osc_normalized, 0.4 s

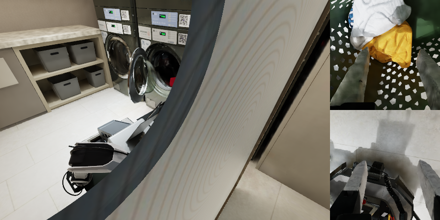R 270 -106 458, 23 22 -95, 14 -97 -19, 60. L 6 511 260, -17 8 -98, 90 42 -12, 59. Camera 537 -355 1182, -56 59 -59, 72 69 0

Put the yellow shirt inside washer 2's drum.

[0.000, 0.000, 0.000, 0.000, 0.000, 0.000, -0.19, 0.085, -0.113, -0.153, -0.033, -0.075, 0.035, -0.19]
